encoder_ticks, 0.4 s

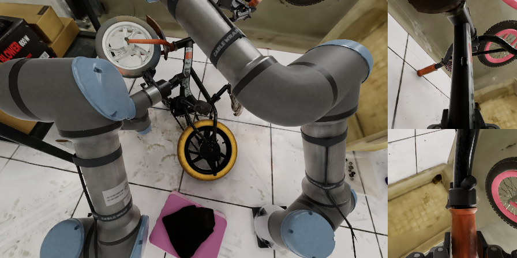R joints -55 -131 -38 -141 27 -13, 757 -256 410, 26 -90 -35, 86 5 51, 33. L joints -89 -132 -118 58 43 -51, 622 4 186, 67 -73 -14, -29 -43 85, 32. Camera 76 -9 741, 44 -3 -90, -3 -100 2
1420,553,1612,446,2359,1896,33,1030,546,706,2705,2536,1466,32

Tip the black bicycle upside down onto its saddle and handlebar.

1410,586,1554,517,2363,1860,0,1021,561,704,2681,2544,1489,0
